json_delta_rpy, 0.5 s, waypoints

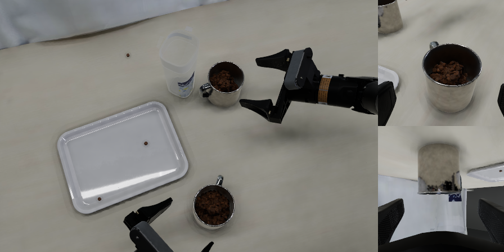R 437 -250 103, 53 73 -42, -80 59 2, 100. L 187 -36 102, 45 -78 -44, -87 -50 -1, 100. Camera 131 -25 773, 34 -9 -94, -25 -97 0

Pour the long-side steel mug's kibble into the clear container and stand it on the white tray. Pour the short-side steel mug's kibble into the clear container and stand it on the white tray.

{"right": {"position": {"x": 1.7, "y": -1.6, "z": -3.4}, "rotation": {"roll": 0.2, "pitch": -0.6, "yaw": 1.2}}, "left": {"position": {"x": -1.8, "y": -7.3, "z": -1.9}, "rotation": {"roll": -1.4, "pitch": -0.2, "yaw": -0.4}}}
